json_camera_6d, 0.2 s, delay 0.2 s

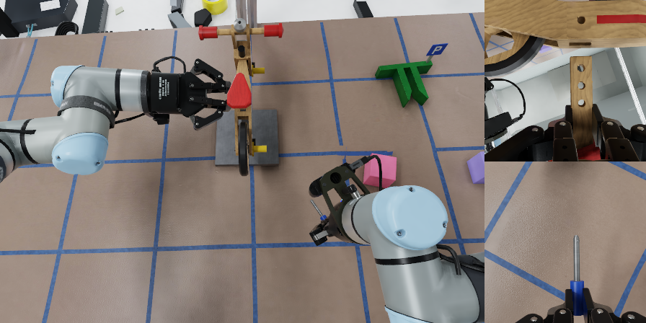R 183 130 686, -6 21 98, 87 -48 15, 13. L -8 -124 627, 98 1 20, -1 -100 8, 20. Camera 801, -6 -41 -91
{"right": {"position": [0.183, 0.130, 0.686], "rotation": [-0.497, -0.853, 0.158, 0.866, -0.476, 0.153], "gripper": 0.013}, "left": {"position": [-0.008, -0.124, 0.627], "rotation": [-0.201, 0.081, 0.976, -0.006, -0.997, 0.082], "gripper": 0.020}}

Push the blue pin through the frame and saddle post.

{"right": {"position": [0.186, 0.120, 0.681], "rotation": [-0.527, -0.836, 0.152, 0.848, -0.504, 0.165], "gripper": 0.000}, "left": {"position": [-0.008, -0.124, 0.627], "rotation": [-0.200, 0.080, 0.976, -0.007, -0.997, 0.081], "gripper": 0.000}}
